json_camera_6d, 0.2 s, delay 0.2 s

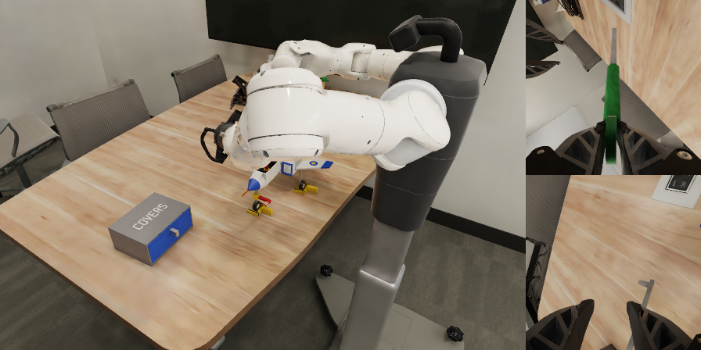R -88 -212 1121, -62 42 66, 74 58 33, 31. L -128 -124 991, -39 -21 90, -37 93 5, 7. Camera 744, 0 -83 -56
{"right": {"position": [-0.088, -0.212, 1.121], "rotation": [0.248, -0.697, 0.673, 0.742, 0.583, 0.331], "gripper": 0.031}, "left": {"position": [-0.128, -0.124, 0.991], "rotation": [0.844, 0.314, 0.435, -0.372, 0.927, 0.052], "gripper": 0.007}}

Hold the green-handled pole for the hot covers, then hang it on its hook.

{"right": {"position": [-0.106, -0.197, 1.093], "rotation": [0.231, -0.582, 0.780, 0.744, 0.622, 0.244], "gripper": 0.031}, "left": {"position": [-0.132, -0.133, 1.005], "rotation": [0.754, 0.414, 0.510, -0.491, 0.871, 0.019], "gripper": 0.000}}
